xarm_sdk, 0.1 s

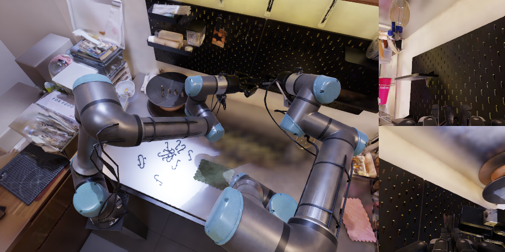R 484 -306 423, 76 30 -58, -36 93 1, 8. L 479 -280 397, 35 -91 -23, 94 35 1, 31. Camera -192 -24 1038, 56 3 -83, 6 -100 0
right.set_servo_cartesian([484.3, -305.7, 422.8, 179.4, 54.9, -159.5])
right.set_gripper_position(79)
left.set_servo_cartesian([479.0, -279.6, 397.2, 178.4, 76.7, 109.2])
left.set_gripper_position(299)

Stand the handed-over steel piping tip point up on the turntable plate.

right.set_servo_cartesian([484.2, -305.6, 422.6, 179.5, 54.9, -159.4])
right.set_gripper_position(0)
left.set_servo_cartesian([481.1, -287.9, 396.3, 178.6, 76.8, 109.3])
left.set_gripper_position(295)
